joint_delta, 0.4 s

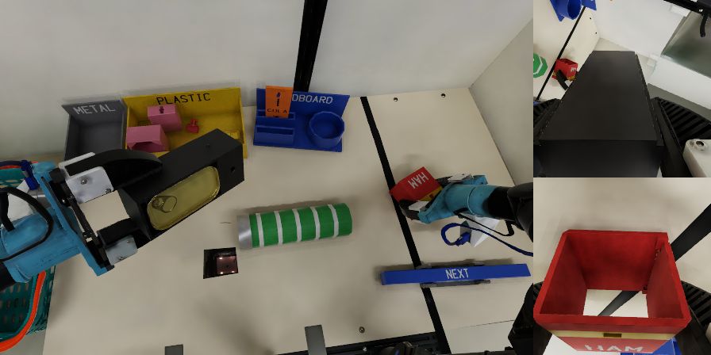R joints -42 100 -56 41 44 85, 330 -435 34, 45 19 -87, -40 91 0, 76. L joints -4 65 -55 -76 60 -22, 279 73 338, 46 -86 -24, 40 -4 92, 67. Camera 114 -36 706, 41 -7 -91, -13 -99 2

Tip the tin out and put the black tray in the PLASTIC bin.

R500503504505493500465 L500500500500500500460
